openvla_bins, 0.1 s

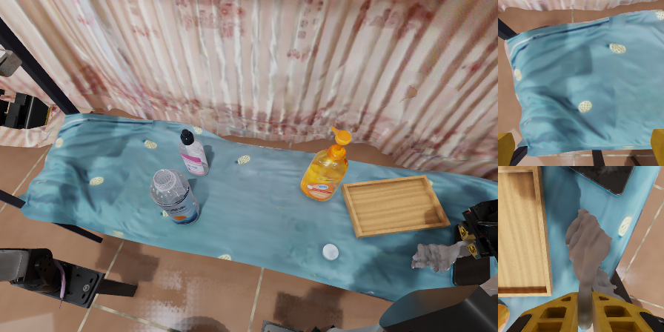R 423 144 490, 13 47 87, 13 86 -49, 8. L -457 -111 518, 10 2 99, 97 22 -10, 94. Camera 702, 0 -48 -87

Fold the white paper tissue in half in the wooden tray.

128 128 128 128 128 128 0 128 128 128 128 128 128 255
